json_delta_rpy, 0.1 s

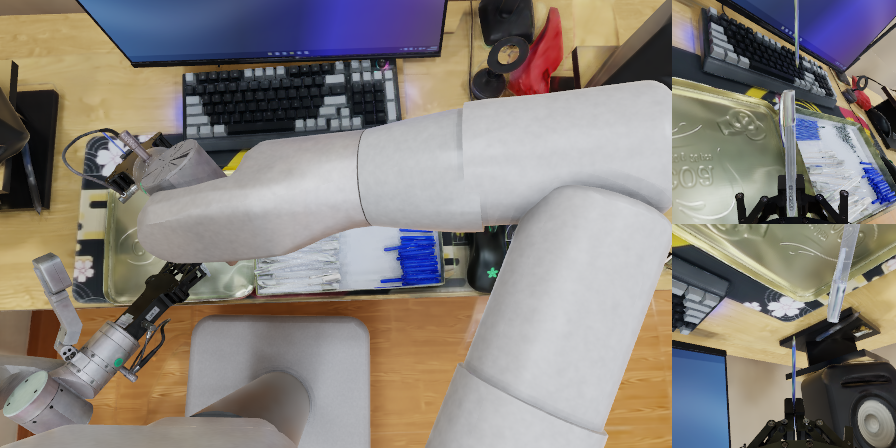R 397 107 197, 42 58 -70, -75 65 10, 1. L 277 57 77, 77 -54 -33, -24 -73 65, 8. Camera 164 -166 768, 23 0 -97, -2 -100 -1

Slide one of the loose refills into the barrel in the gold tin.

{"right": {"position": {"x": -2.2, "y": 2.9, "z": 0.5}, "rotation": {"roll": 0.1, "pitch": 1.1, "yaw": -2.2}, "grip": 0.00}, "left": {"grip": 0.00}}
